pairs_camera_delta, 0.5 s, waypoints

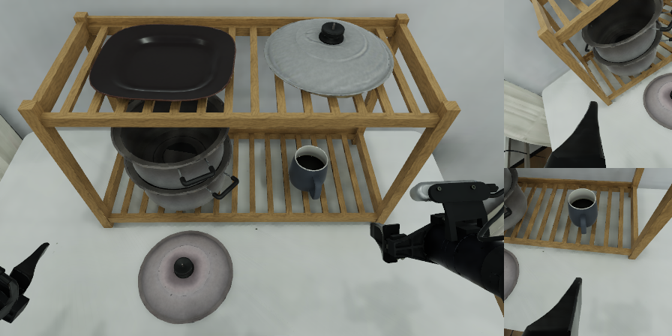R 246 93 532, -16 -9 98, 98 -9 16, 100. L -293 83 404, 9 -36 93, 82 56 14, 73. Camera 742, 1 -61 -79

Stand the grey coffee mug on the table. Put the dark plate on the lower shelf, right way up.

R: position x=-40 y=-40 z=+88 rotation rx=+1.0 ry=-1.0 rz=-3.7 | L: position x=+23 y=-56 z=+23 rotation rx=+9.2 ry=-4.9 rz=+16.6 grip=-12
